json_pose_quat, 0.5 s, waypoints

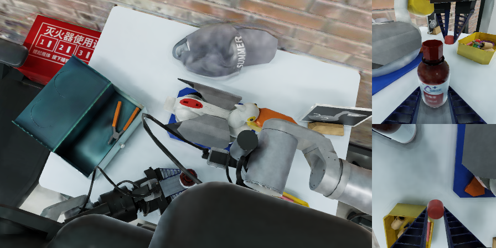R 254 -87 62, -1 5 -100, 100 0 -1, 29. L 198 52 28, 62 -75 -23, -77 -64 -2, 46. Camera 128 35 872, 25 8 -97, 29 -96 0
{"right": {"position": [0.254, -0.087, 0.062], "rotation": [0.024, -0.707, -0.707, -0.014], "gripper": 0.029}, "left": {"position": [0.198, 0.052, 0.028], "rotation": [0.258, 0.706, -0.340, 0.566], "gripper": 0.046}}

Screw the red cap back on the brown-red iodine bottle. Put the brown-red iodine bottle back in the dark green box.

{"right": {"position": [0.250, -0.057, 0.136], "rotation": [0.091, -0.742, -0.659, -0.081], "gripper": 0.000}, "left": {"position": [0.213, 0.050, 0.055], "rotation": [0.235, 0.706, -0.404, 0.532], "gripper": 0.001}}
